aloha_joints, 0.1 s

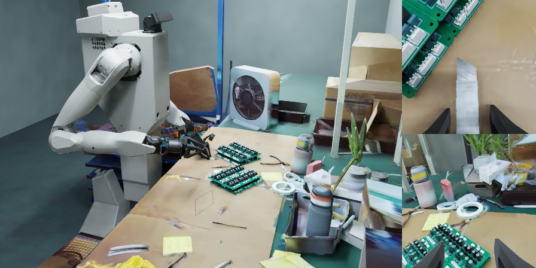R joints 38 -17 2 130 -21 -6 8, 399 -178 229, 93 35 -8, 33 -93 -16, 43. L joints -33 37 -22 -124 50 30 -47, 307 217 13, 59 7 -80, 4 -100 -5, 34. Camera 949 -1727 898, -31 89 -34, 94 33 0
[-0.574, 0.647, -0.388, -2.158, 0.870, 0.529, -0.825, 0.37, 0.667, -0.296, 0.029, 2.276, -0.364, -0.112, 0.141, 0.48]

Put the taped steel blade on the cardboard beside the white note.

[-0.580, 0.631, -0.377, -2.151, 0.862, 0.539, -0.816, 0.38, 0.667, -0.296, 0.029, 2.276, -0.364, -0.112, 0.141, 0.49]
